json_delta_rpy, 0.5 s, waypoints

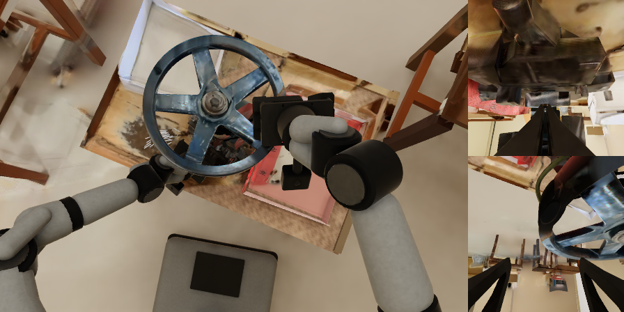R 519 -76 473, 55 14 -82, -24 97 1, 74. L 480 77 81, 54 -30 -78, 49 87 1, 3. Camera 328 -24 1103, 14 3 -99, 18 -98 0

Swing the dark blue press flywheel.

{"right": {"position": {"x": -0.1, "y": -0.8, "z": 0.6}, "rotation": {"roll": 0.1, "pitch": 0.5, "yaw": -0.1}, "grip": 0.83}, "left": {"position": {"x": -34.4, "y": 7.2, "z": 12.2}, "rotation": {"roll": 0.1, "pitch": -0.3, "yaw": 0.1}, "grip": 0.02}}
